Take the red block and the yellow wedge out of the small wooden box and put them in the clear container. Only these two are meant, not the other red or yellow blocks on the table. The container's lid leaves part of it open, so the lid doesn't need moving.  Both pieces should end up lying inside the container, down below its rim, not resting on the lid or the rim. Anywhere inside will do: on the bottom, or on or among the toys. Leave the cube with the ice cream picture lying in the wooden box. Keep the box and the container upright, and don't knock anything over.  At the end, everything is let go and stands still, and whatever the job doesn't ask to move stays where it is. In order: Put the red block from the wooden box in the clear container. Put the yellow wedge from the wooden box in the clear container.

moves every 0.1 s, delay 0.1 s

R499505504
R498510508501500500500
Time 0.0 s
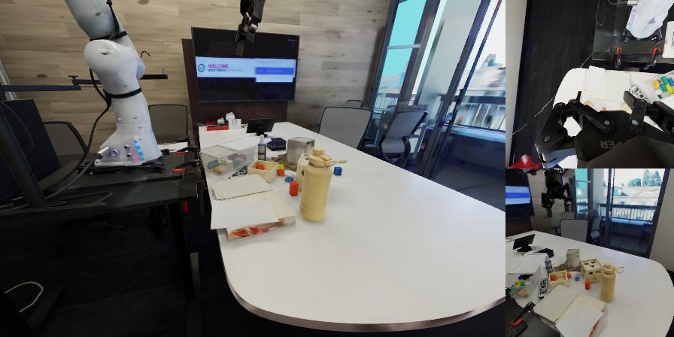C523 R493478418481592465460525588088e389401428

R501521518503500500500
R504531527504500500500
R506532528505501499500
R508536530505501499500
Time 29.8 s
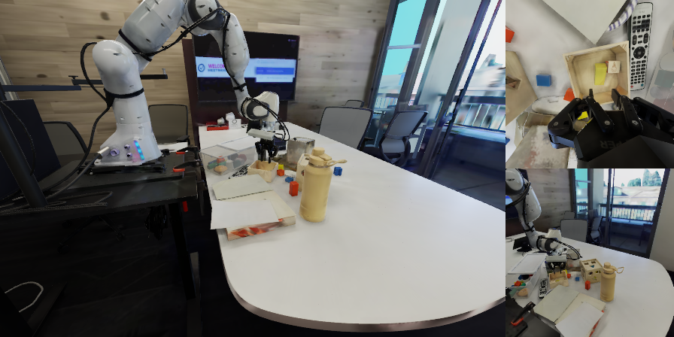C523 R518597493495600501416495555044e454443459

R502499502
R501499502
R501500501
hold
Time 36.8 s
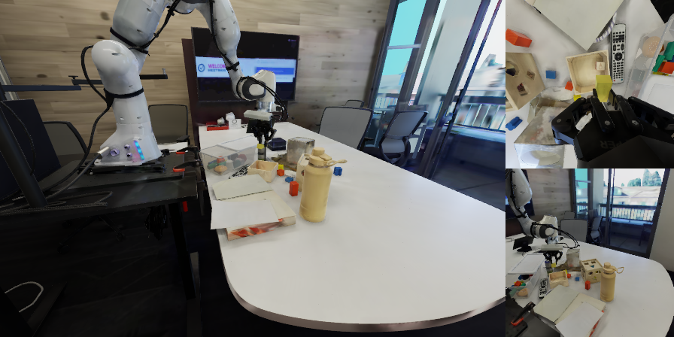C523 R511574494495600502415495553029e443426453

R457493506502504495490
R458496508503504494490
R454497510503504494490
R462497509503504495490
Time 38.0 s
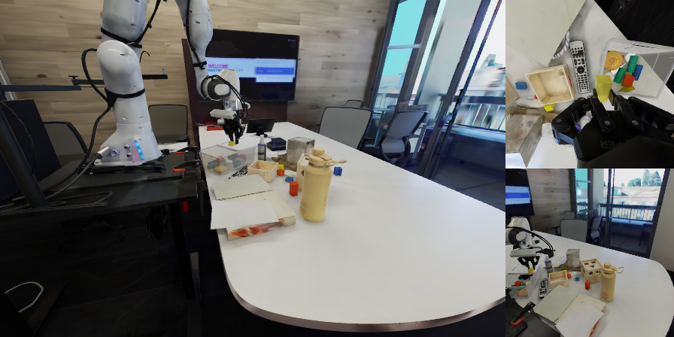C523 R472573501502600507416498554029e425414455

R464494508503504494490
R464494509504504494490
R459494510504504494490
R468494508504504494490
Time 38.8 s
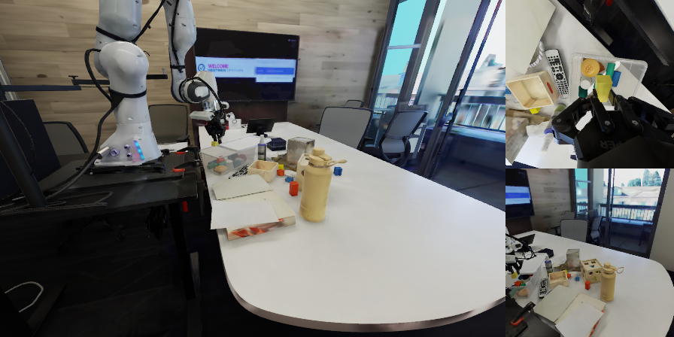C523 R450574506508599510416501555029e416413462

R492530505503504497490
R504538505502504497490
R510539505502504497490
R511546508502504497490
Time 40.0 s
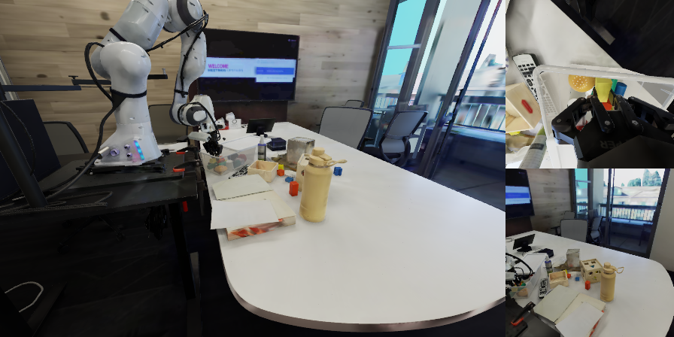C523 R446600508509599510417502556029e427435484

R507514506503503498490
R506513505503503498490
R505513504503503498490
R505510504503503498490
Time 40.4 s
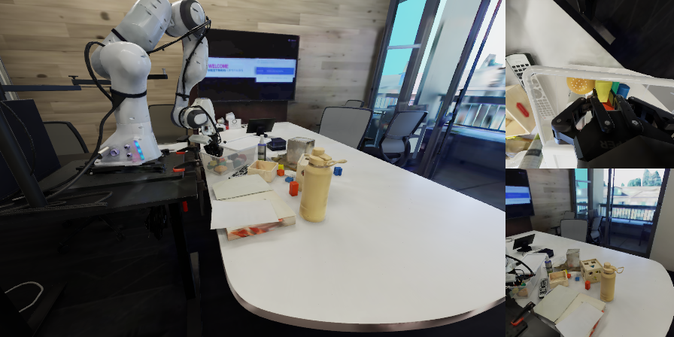C523 R447603508509599510417502556029e429439486

R505508504503503498490
R504505502503503498490
R502503500503503498490
R502503499503503498490
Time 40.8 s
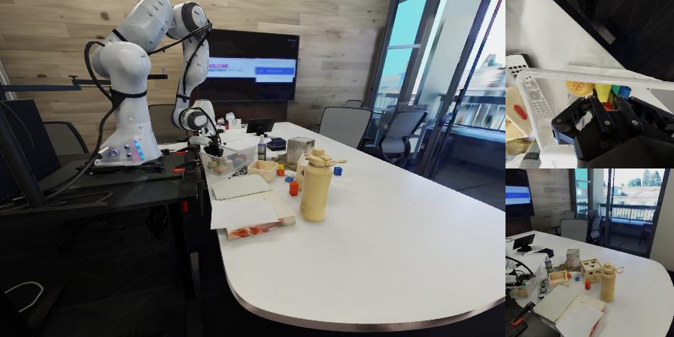C523 R446605508509599510417502556029e429440487

R502502499502503498490
R502502500502503498490
R502501500502503498490
R502501500502503498490
R502501500502503498490
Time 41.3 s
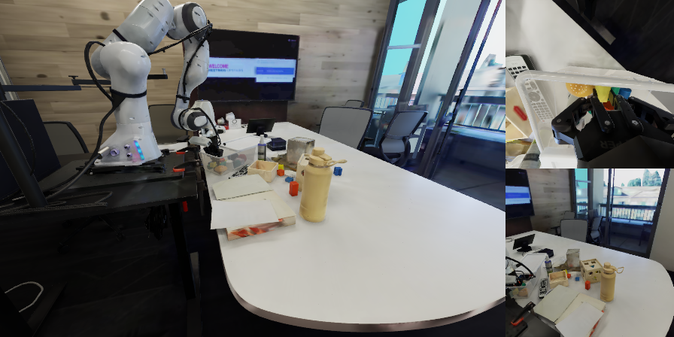C523 R446605508509599510417502556029e430441487

R502501500502502498490
hold
hold
hold
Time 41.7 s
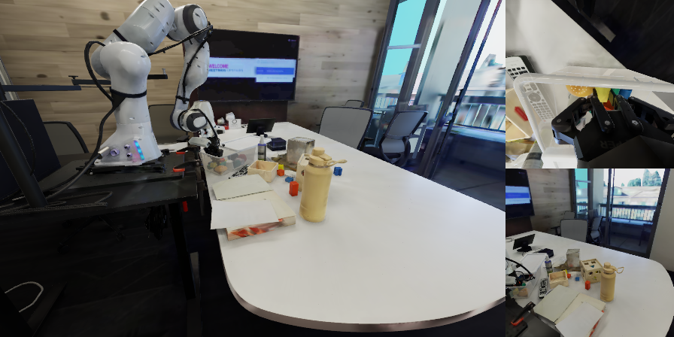C523 R447606508511599512418502558029e430442488

hold
hold
hold
R501499500500500499514
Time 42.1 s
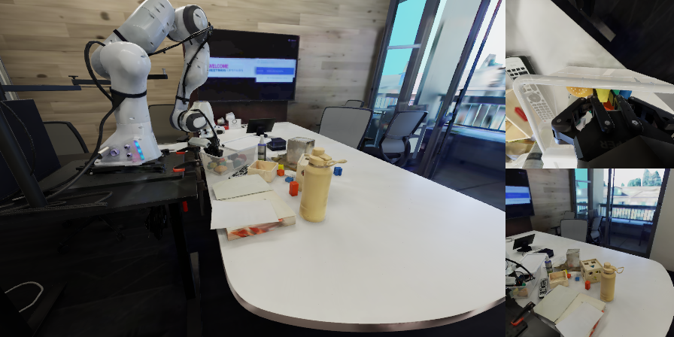C523 R447606508511599512419502558029e430442488

R501499500500500499514
R501499499500500500514
R500500499499500500506
hold
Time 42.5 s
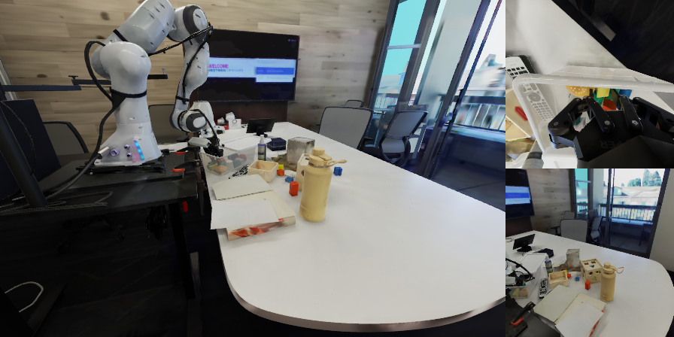C523 R447606508512599512419502558043e430442488

hold
hold
hold
hold
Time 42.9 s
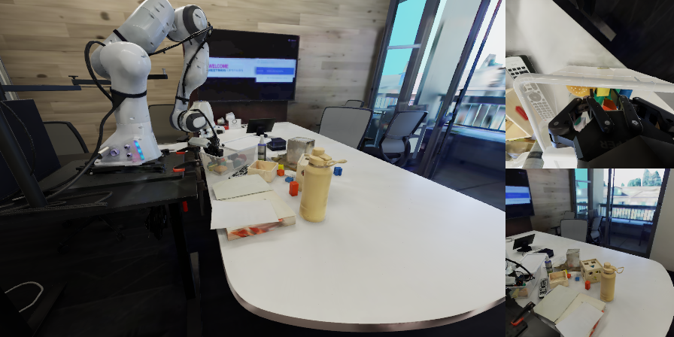C523 R447606508512599512419503558042e429442488

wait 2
R498493498
R497486496
R497466496
R498447497
R499427498
R498413499
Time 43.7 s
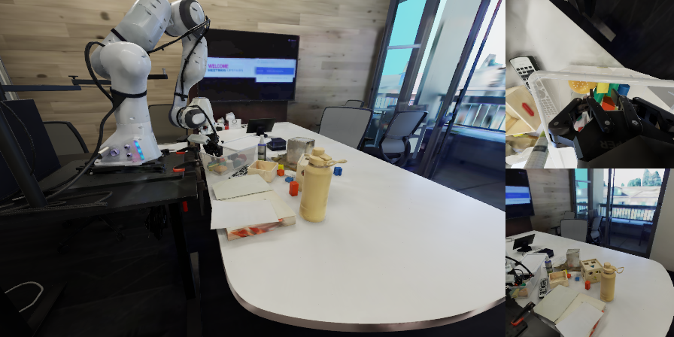C523 R447597508512599512419503558042e425433483

R497430498
R495434496
R495439494
R497450495
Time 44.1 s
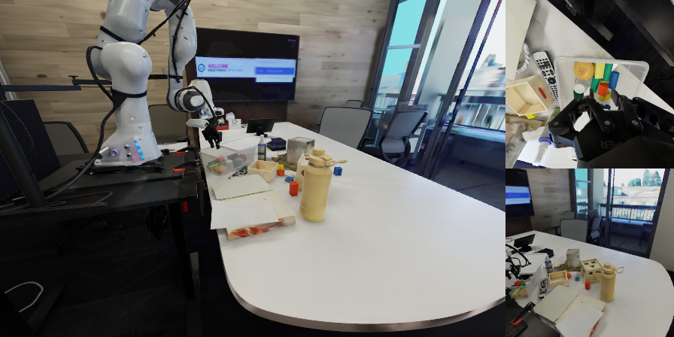C523 R447580508512599511420503559042e416418471

R498458497
R498472498
R499483497
R502492500
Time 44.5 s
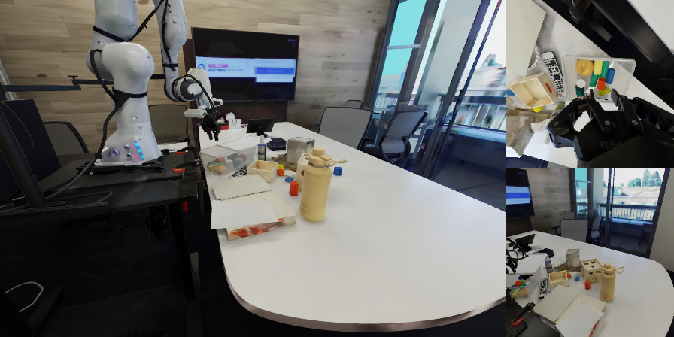C523 R446569508512599511420503560042e408410461

R506496503
R507497504
R507497504
R507497504
R507497504
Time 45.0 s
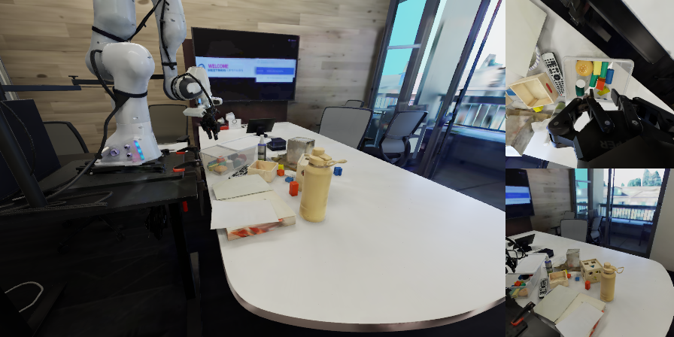C523 R446569508511599511420502560042e407409460

R506497504
R504498502
R502498501
hold
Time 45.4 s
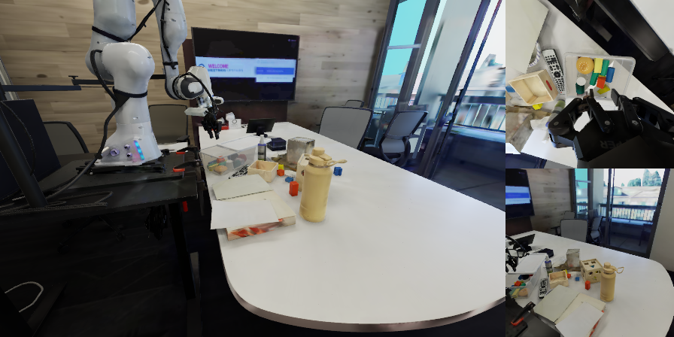C523 R447568509512599511419503558042e407409460

hold
hold
hold
hold
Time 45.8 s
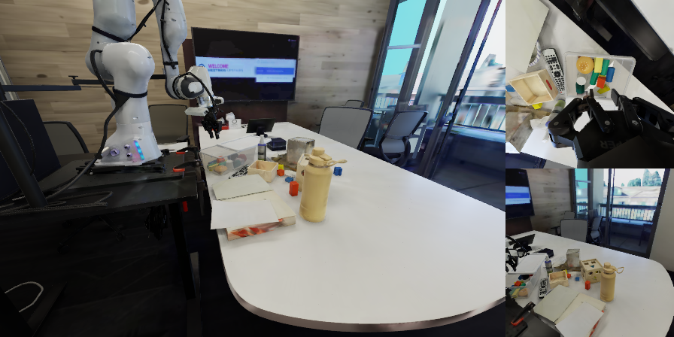C523 R447568509512599511419503558042e407409460

hold
hold
hold
hold
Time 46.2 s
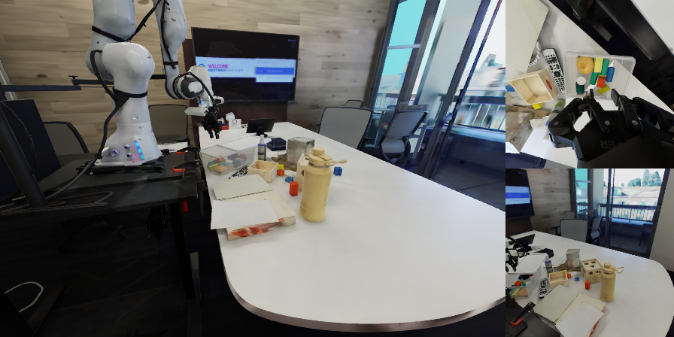C523 R447568509512599511419503558042e407409460

hold
hold
hold
hold
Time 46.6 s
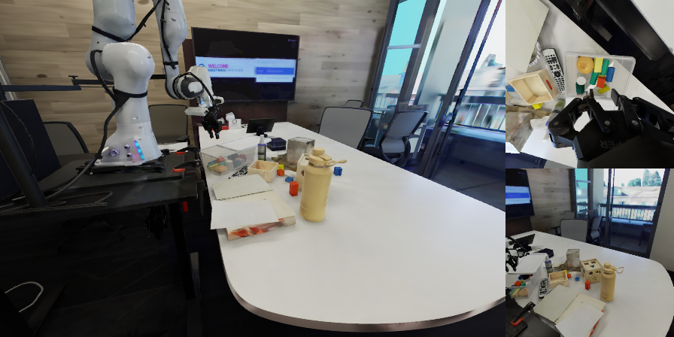C523 R447568509511599511419503558042e407409460

done
